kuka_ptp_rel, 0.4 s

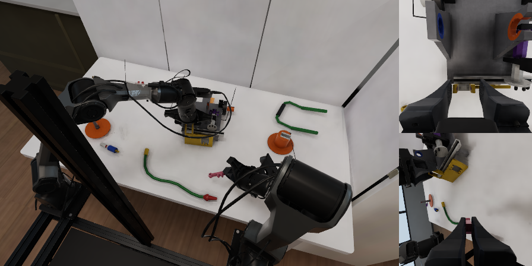R joints -16 84 -8 89 51 -76, 194 -185 98, 39 69 -61, -16 -60 -79, 9. L joints -47 125 -97 15 58 -62, 351 -7 83, 22 1 -97, 13 -99 2, 42. Camera -159 -195 799, 55 16 -82, 29 -96 0

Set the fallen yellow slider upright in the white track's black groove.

R: GRIP(0.0)
L: PTP_REL {A1 0.09, A2 0.18, A3 -0.21, A4 -0.31, A5 0.18, A6 0.47}
L: GRIP(40.5)
